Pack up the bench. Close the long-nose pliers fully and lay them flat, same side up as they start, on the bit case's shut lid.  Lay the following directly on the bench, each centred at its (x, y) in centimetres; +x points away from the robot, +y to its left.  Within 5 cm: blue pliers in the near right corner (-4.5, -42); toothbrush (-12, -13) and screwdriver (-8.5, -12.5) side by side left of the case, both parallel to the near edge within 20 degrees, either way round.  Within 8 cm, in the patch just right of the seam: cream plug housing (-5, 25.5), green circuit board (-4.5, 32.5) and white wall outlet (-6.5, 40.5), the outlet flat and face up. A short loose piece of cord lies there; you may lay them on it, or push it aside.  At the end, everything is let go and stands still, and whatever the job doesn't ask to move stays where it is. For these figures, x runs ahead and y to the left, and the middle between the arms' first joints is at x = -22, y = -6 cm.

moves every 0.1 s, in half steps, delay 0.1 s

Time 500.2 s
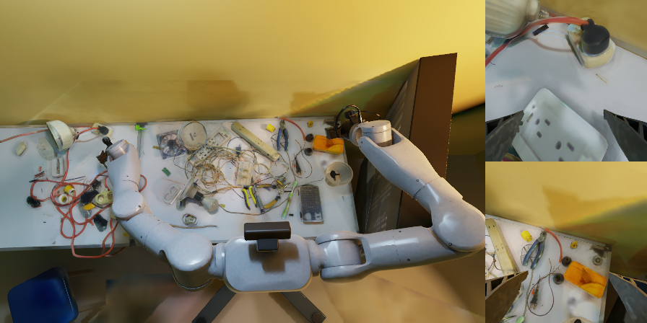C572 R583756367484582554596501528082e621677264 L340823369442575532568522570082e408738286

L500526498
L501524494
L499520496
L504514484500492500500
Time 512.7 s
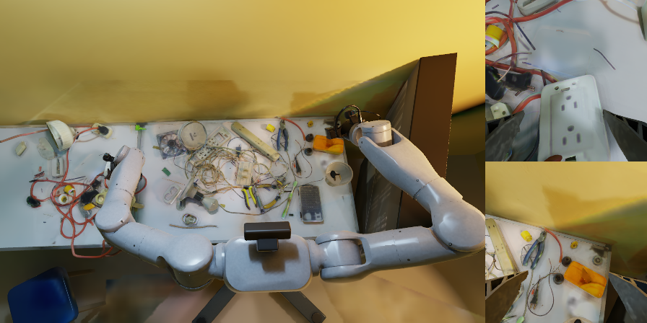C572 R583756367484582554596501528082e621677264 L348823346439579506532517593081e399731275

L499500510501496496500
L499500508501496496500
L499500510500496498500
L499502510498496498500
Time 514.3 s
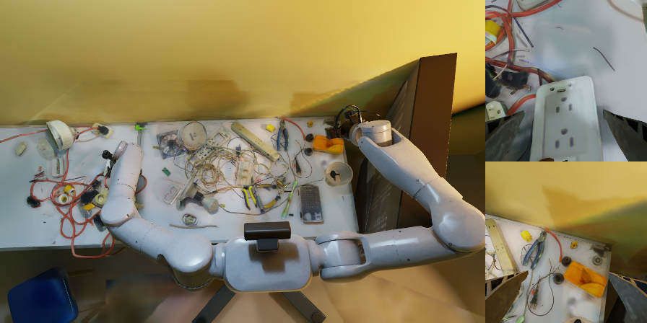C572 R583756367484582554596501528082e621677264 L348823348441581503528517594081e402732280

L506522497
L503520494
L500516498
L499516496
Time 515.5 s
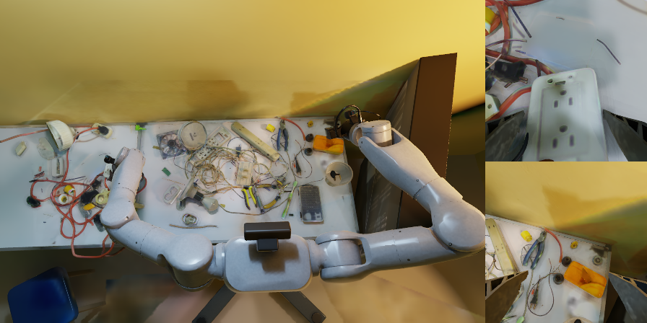C572 R583756367484582554596501528082e621677264 L348829346442581508528511595081e401733277

L497510492515500496500
L501510494515500494500
L499512494506500497500
L499514494
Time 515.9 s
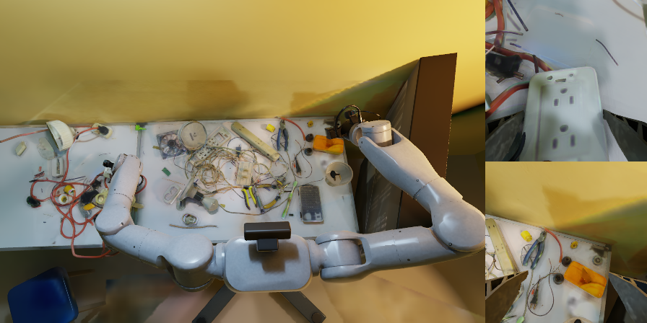C572 R583756367484582554596501528082e621677264 L348830346444582516528500596081e399732272

L501514496
L501512496
L499506496500500500460
L501504496500500500460
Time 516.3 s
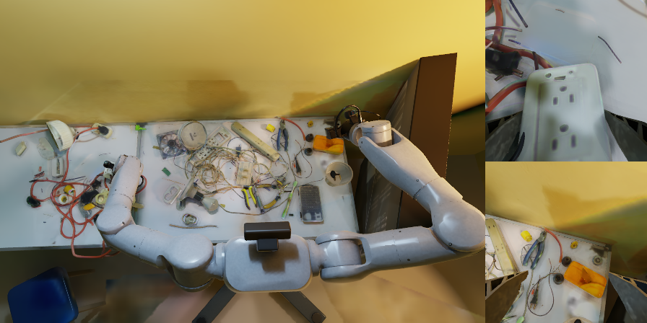C572 R583756367484582554596501528082e621677264 L348832346445582516528500596081e399733273

L501504496500500500460
L501504496500500500460
L501504496500500500460
L491502505
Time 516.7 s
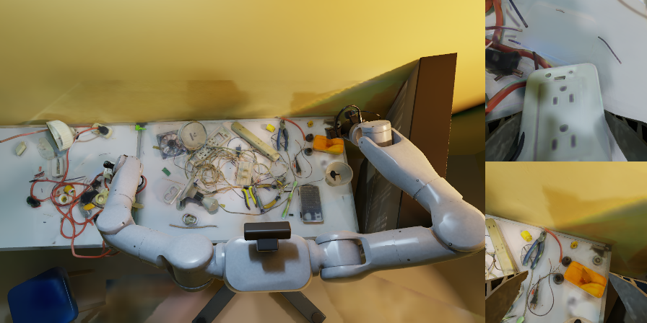C572 R583756367484582554596501528082e621677264 L348832346444581517528499596081e399733273

L482500512
L478500517
L479498521
L488498517
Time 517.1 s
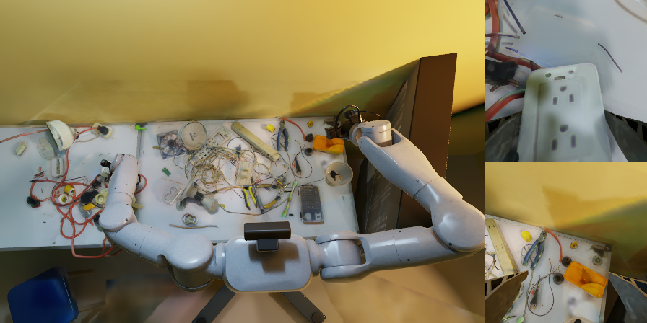C572 R583756367484582554596501528082e621677264 L344832348444582516528500596081e401734275

L494486511
L495476509
L492466511
L491468511
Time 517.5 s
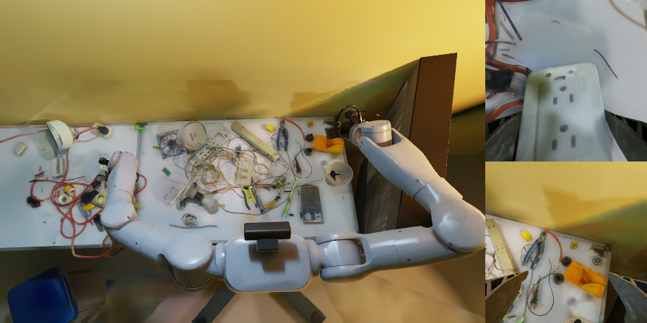C572 R583756367484582554596501528082e621677264 L343830349445582516528500596081e401734276

L499468506
L508468499
L512468498
L512468498
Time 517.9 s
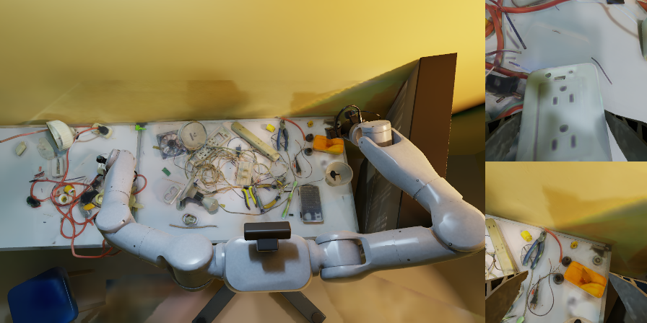C572 R583756367484582554596501528082e621677264 L344824349445582516528500596081e399731274

L510468497
L510468497
L512468498
L512470498
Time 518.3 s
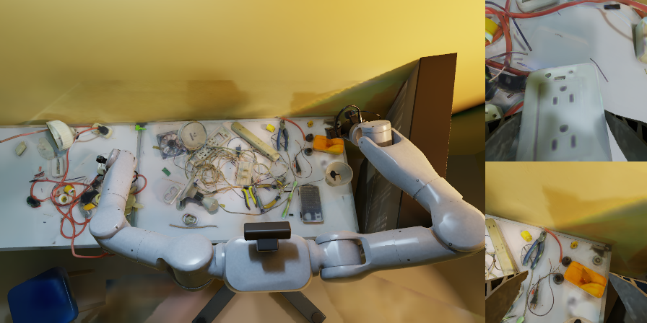C572 R583756367484582554596501528082e621677264 L346819348445582516528501596081e397728270

L506480501
L499488504
L497494504
L499494504
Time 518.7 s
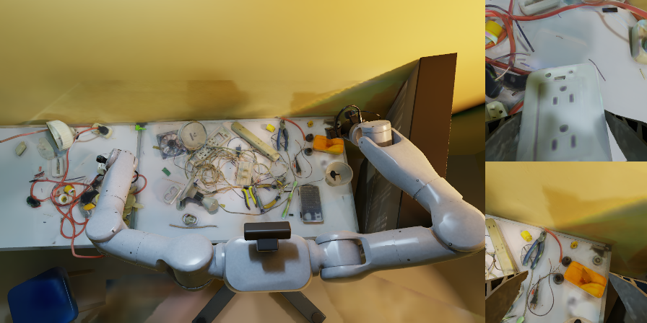C572 R583756367484582554596501528082e621677264 L348817347445582516528500596081e396726268

L499494504
L497494504
L497496504
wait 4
L496496497500502502490e499496496
L490488487497506508490e494488487
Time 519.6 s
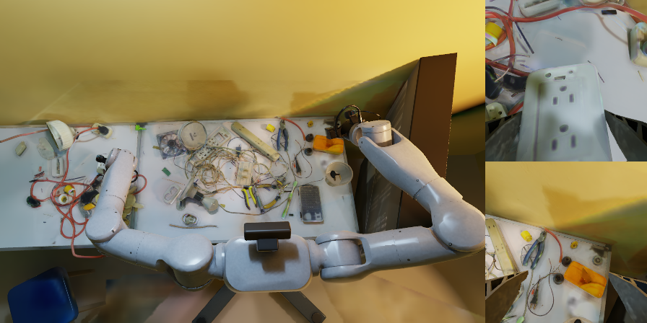C572 R583756367484582554596501528082e621677264 L347816347444581516528500596081e396726268

L480480469494512513490e488478472
L474476452492516517490e483468457
L473474432491518521490e483462443
L479480413489520521490e483458431
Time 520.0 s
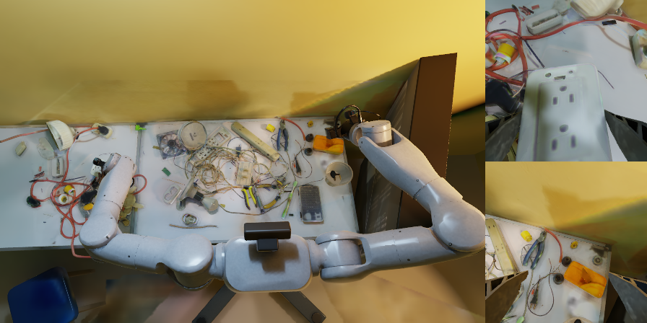C572 R583756367484582554596501528082e621677264 L343812341438576519536507593081e393721262

L494492392486520516490e486456420
L512504377487520510490e492458408
L538518366487520504490e499462399
L565532357488518498490e508470394
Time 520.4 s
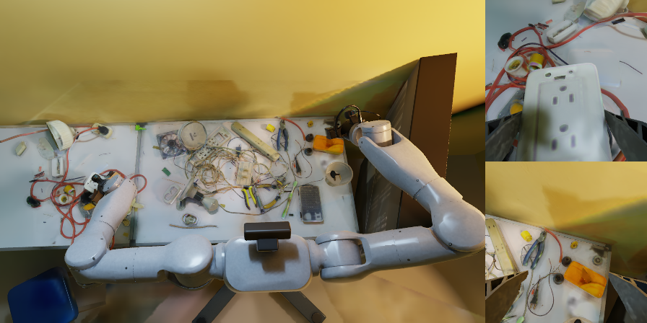C572 R583756367484582554596501528082e621677264 L343810320432570522548519586081e391713246

L596536371495514489490e516480393
L620538385500512482490e524488396
L636534403503510478490e531496401
L643528424507506477490e534502412
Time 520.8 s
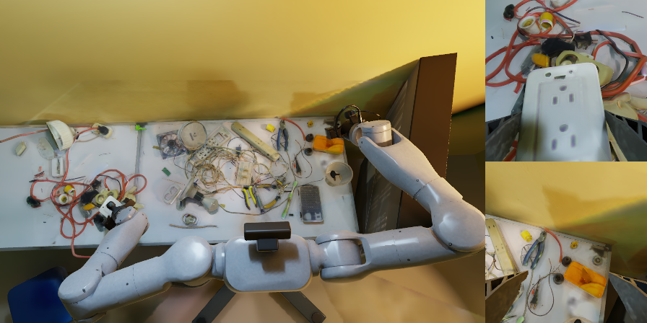C572 R583756367484582554596501528082e621677264 L362816296440575527558518579081e395709226

L640518448511504475490e534506424
L624510466511504477490e532506438
L595502480510502483490e526506455
L558500491508500489490e516506474
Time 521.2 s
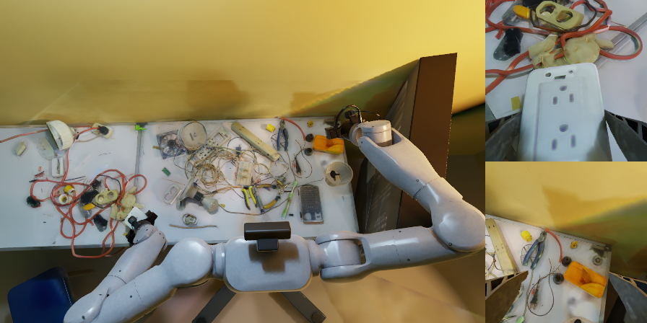C572 R583756367484582554596501528082e621677264 L386819287452581535562504578081e401710212

L527500497e508504489
L508500499
L504500501
hold
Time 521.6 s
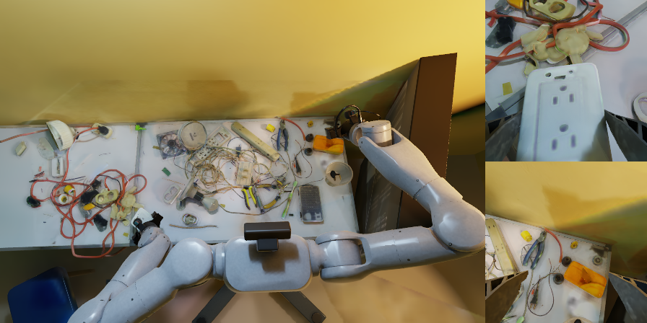C572 R583756367484582554596501528082e621677264 L391819286455581537562500578081e402711209

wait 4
L502512498
L500524498
L498530500
L498530502
L500532502
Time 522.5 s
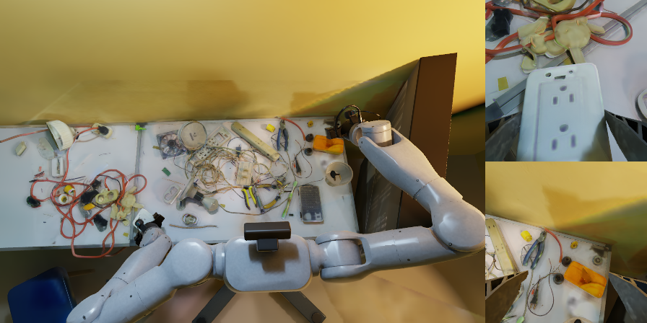C572 R583756367484582554596501528082e621677264 L392823286455581537562499578081e401713212

L498532500
L498530500
L498520500
L498518502
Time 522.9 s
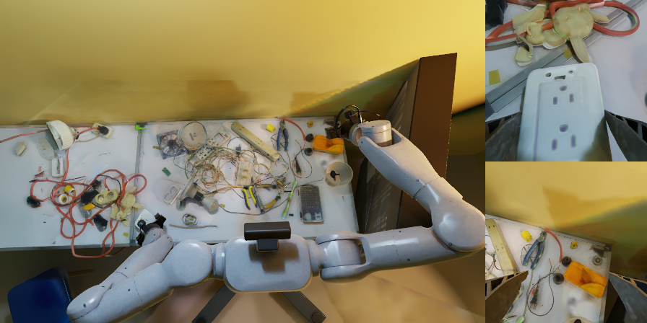C572 R583756367484582554596501528082e621677264 L392829286455581537562499578081e398715217

L498520502
L498516500
L498512500
L498506500500500502514
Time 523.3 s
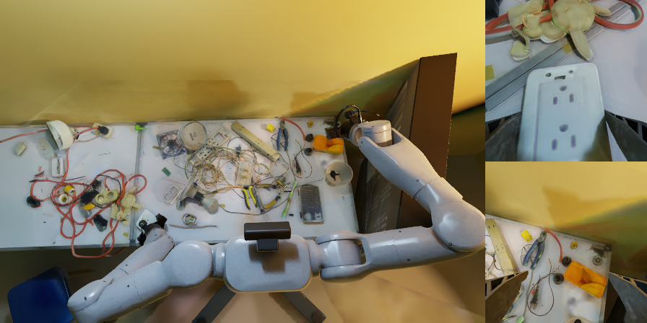C572 R583756367484582554596501528082e621677264 L392832286455582537562499578081e397717220

hold
hold
hold
hold
